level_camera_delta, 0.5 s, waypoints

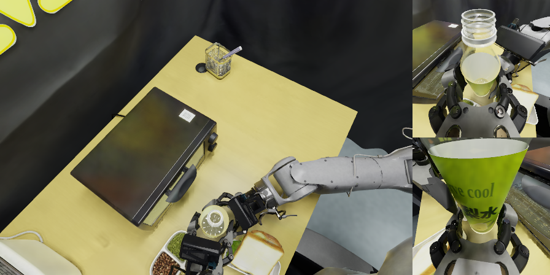R 10 621 44, -87 21 -46, -47 0 88, 80. L 16 551 51, 21 24 95, 98 0 -21, 69. Camera 765, 0 90 43, 100 0 0

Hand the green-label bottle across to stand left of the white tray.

R501500501500501500540 L500500500500500500495
